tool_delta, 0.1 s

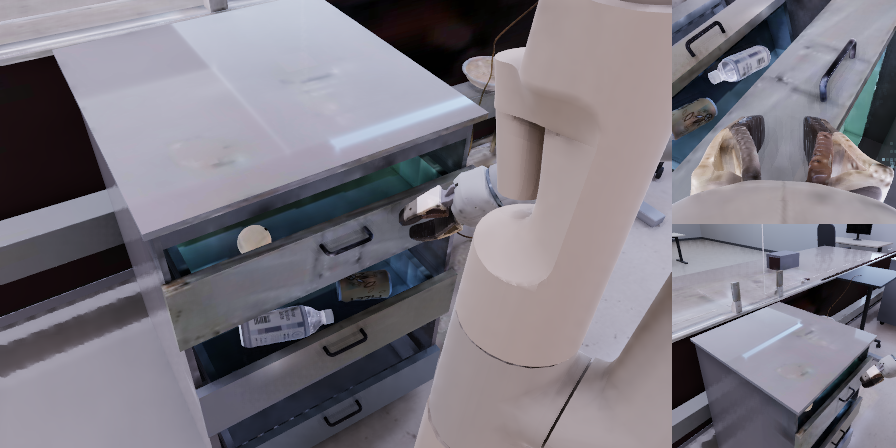R 125 653 708, -80 58 12, -59 -80 -9, 31. Camera 511, 0 68 74, 100 0 0

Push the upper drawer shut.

R527499477501500500542
